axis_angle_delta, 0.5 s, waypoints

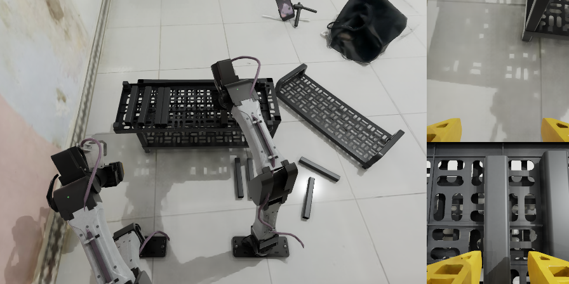R 443 -89 284, 60 1 -80, 3 -100 1, 31. L 191 285 252, 63 9 -77, 16 -99 1, 53. Camera -117 -35 940, 51 -1 -86, 0 -100 2

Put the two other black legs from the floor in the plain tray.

right position: -5.5 -3.8 2.5; rotation: 0.23 -0.17 -0.96 3.2; gripper: 3.6
left position: 2.9 -4.4 -2.1; rotation: -0.66 0.48 -0.57 8.3; gripper: 6.1
